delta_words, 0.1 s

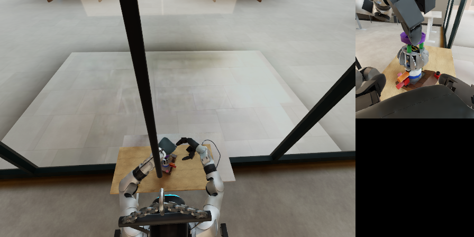R 24 828 474, -92 25 -31, -32 -1 95, 87, tips -31 25 124, -34 125 124, -58 39 54. L -56 787 437, -17 97 20, 80 1 60, 55, tips 16 46 128, 17 107 127, 46 35 50. Camera 1056, 1 75 66, 100 -1 0

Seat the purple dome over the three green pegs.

R right 0 tipaway 0 open 6t500501500i500499500 L down 4 tipaway 0 close 44t500500500
